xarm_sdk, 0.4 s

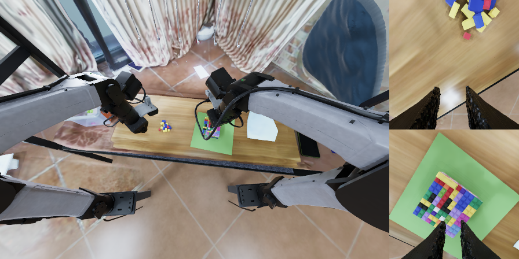R 294 -136 96, 18 7 -98, 34 -94 0, 20. L 287 184 72, -2 -7 -100, -73 -69 6, 31. Camera 60 -23 555, 40 -4 -92, -5 -100 2
right.set_servo_cartesian([294.2, -136.4, 95.6, -179.9, -11.3, 19.9])
right.set_gripper_position(177)
left.set_servo_cartesian([286.8, 183.8, 72.4, 176.4, -2.2, -46.5])
left.set_gripper_position(284)

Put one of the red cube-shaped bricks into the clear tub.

right.set_servo_cartesian([279.3, -147.8, 99.4, -180.3, -9.5, 20.0])
right.set_gripper_position(174)
left.set_servo_cartesian([303.2, 154.2, 61.7, 180.3, -1.3, -63.1])
left.set_gripper_position(292)
